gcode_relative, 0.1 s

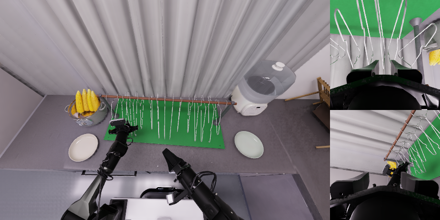R 233 -23 422, 77 61 -18, 1 -30 -95, 59. L 462 244 217, 85 17 -50, -19 98 3, 21. Camera 150 -9 865, 53 0 -85, 0 -100 0

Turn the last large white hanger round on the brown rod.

T1 G91 G1 X0.0 Y0.0 Z0.0 A0.0 B0.0 C0.0 S60.3
T2 G91 G1 X4.0 Y1.2 Z-4.3 A-1.3 B1.4 C-0.4 S21.2
